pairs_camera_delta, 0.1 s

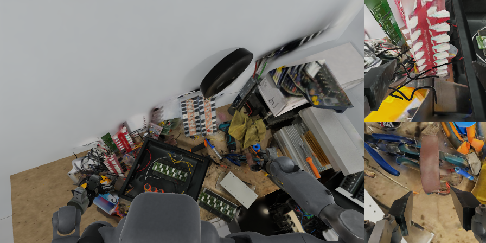R 397 241 1306, -10 16 98, 97 -19 13, 48. L -361 259 1174, 26 -38 89, 93 33 -13, 88. Camera 1351, 2 -48 -88

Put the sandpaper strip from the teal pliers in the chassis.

R: position x=+0 y=+0 z=+8 rotation rx=+0.2 ry=+0.1 rz=+0.1 grip=-1
